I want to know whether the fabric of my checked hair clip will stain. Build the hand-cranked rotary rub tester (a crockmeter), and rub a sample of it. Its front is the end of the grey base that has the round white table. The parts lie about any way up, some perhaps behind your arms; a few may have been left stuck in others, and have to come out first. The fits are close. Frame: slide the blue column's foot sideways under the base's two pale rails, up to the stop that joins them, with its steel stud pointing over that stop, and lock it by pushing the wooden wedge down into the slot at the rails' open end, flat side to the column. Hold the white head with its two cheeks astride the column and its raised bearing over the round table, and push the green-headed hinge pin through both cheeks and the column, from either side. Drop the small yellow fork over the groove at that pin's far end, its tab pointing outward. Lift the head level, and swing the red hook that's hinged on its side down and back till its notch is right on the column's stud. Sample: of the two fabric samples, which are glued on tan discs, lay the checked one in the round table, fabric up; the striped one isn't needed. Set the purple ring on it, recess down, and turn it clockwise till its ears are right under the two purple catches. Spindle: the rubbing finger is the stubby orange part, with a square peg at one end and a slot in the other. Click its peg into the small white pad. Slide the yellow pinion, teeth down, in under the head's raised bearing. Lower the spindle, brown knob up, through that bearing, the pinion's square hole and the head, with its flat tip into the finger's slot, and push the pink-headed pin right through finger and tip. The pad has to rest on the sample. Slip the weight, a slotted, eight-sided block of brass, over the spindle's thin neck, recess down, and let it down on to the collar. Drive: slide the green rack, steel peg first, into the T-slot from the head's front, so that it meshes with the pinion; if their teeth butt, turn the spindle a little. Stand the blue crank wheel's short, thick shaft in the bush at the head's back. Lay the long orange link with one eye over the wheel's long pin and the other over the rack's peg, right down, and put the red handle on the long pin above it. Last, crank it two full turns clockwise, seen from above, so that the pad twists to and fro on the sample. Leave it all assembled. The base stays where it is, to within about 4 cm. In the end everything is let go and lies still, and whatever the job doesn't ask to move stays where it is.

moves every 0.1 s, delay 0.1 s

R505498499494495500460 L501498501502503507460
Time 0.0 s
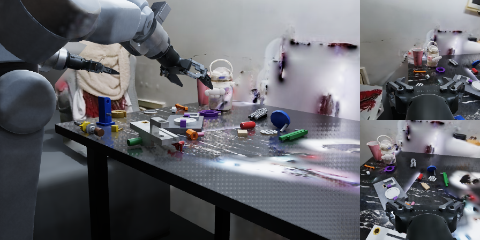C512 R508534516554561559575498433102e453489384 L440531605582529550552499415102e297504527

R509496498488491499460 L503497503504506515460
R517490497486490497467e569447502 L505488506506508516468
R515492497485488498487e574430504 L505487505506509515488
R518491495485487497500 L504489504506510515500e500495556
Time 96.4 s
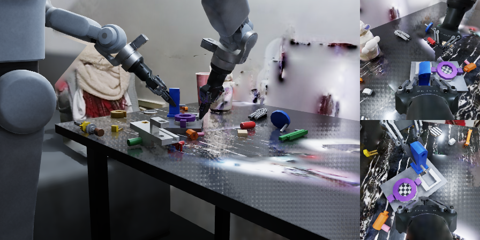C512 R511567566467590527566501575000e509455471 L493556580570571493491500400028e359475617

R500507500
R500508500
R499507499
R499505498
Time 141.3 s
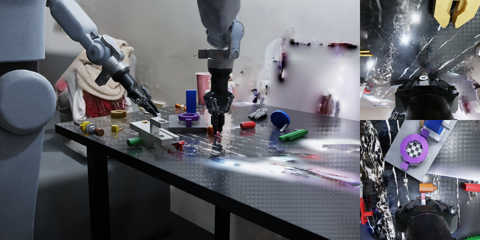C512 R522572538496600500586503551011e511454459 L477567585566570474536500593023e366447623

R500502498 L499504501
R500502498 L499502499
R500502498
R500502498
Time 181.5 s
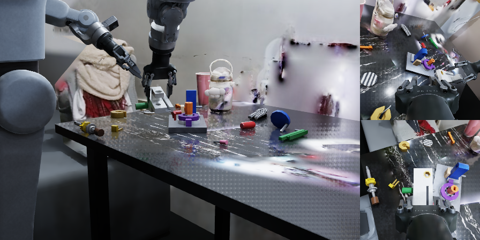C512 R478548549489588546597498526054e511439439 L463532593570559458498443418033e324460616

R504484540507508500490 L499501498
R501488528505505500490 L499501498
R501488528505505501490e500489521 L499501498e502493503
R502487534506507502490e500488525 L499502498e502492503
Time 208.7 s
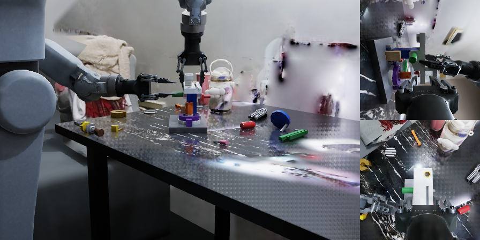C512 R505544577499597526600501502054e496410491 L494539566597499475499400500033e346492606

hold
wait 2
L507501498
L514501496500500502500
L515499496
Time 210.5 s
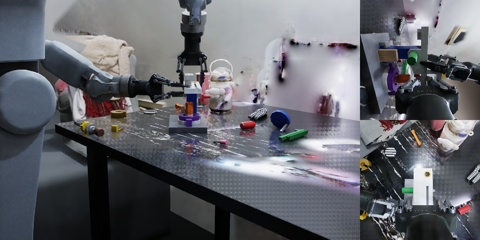C512 R505544577499597526600501502054e496410491 L504540563597500475500400501016e354496604

L500501500501500500485
L500501501500500500485
hold
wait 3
R500501500500500500514
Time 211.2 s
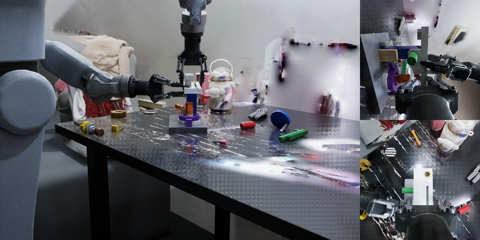C512 R505544577499597526600501502054e496410491 L504540563597500474500400501016e354496604

R500501500500500500513
R500501500500500500511
R503502498
R504502497
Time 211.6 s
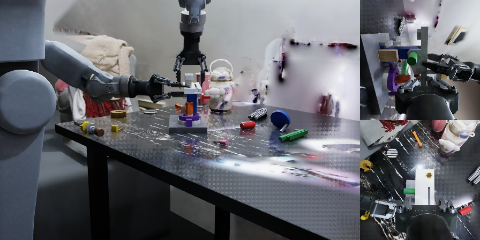C512 R504544578498596526600502502065e496409491 L504540564597500474500400501016e354496604

R504502497
R504502498
R504491495
R504480492
R504474491
R504475490
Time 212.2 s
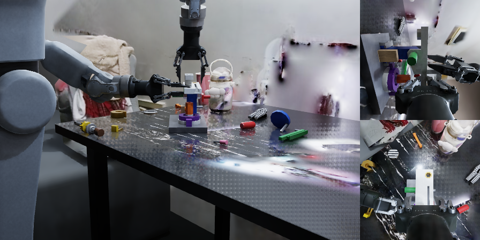C512 R504537576498597526600502502065e495406489 L504540564597500474500400501016e354496604

R503486493
R503496496
R502502497
R503502497
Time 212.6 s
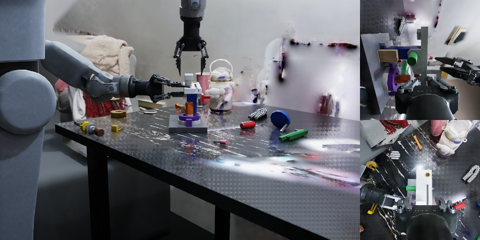C512 R504533575498596526600502502065e495402486 L504540564597500475500400501016e354496604

R504502498
R504502498
R504502498
R504502498
R504502497
R503502498
R502502498
R502502498
R502501498
R502501498
R502501498
R502501498
R502501498
hold
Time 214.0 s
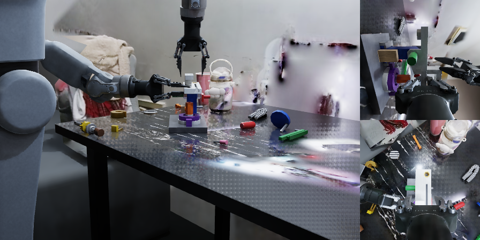C512 R504533574498597526600501502065e495402486 L504540564597500475500400501016e354496604

hold
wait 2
R501491497502500501500
R502482494504499502500
R505482495507498503460
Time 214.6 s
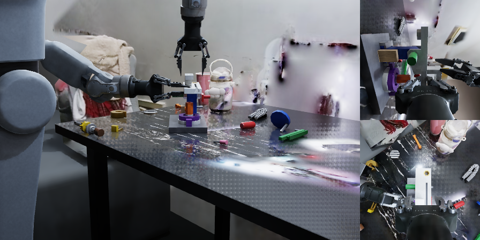C512 R505530573497596528600503503065e496401482 L504540564597500475500400501016e354496604

R505489495508498505460
R505496493508498505460
R506497494509498505463e507500481
R505499493509498505475e506502482
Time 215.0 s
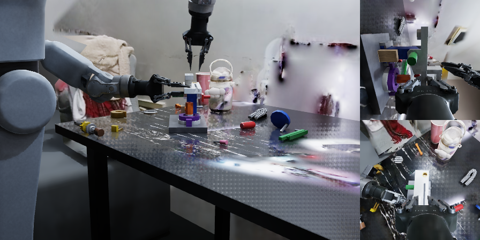C512 R507527571490592538599508507018e499401474 L504540564597500475500400501016e354496604

R507499492508498504490
R506500493508498505500
R505503494508498505500
R507505494508498504500
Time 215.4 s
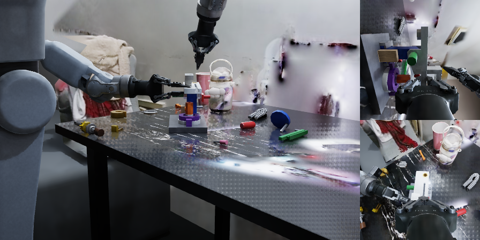C512 R509527568482585550598514512000e503404465 L504540564597500475500400501016e354496604

R507505494509498504500
R507506494509498505500
R507508493508498505500
R508510494509498504500
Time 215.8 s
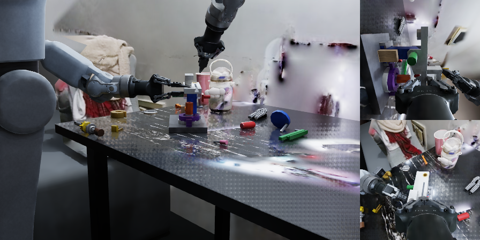C512 R511528566475578558597518518000e506410460 L504540564597500475500400501016e354496604

R508511494509498504500e510526484
R507513493508498505500e509528485
R508512495509499505500
R507512497506499503500
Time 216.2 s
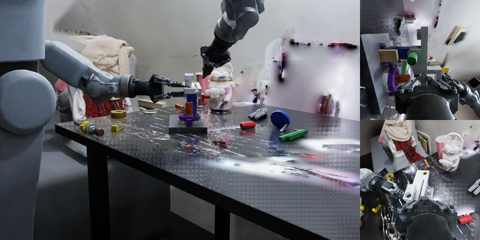C512 R513533563468566567595521524000e510420454 L504540564597500475500400501016e354496604

R505512497503500501500
R502508501503500501500
R501508500
R502507499502500501500
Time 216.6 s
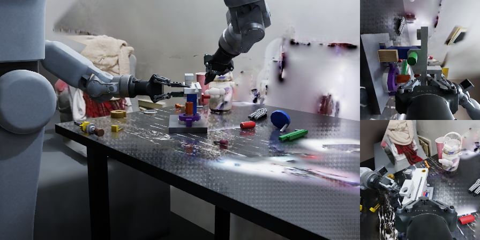C512 R514538562466564569594522525000e511425453 L504540564597500475500400501016e354496604

R502506500
R502507500502499500500
R502505501
R501502501
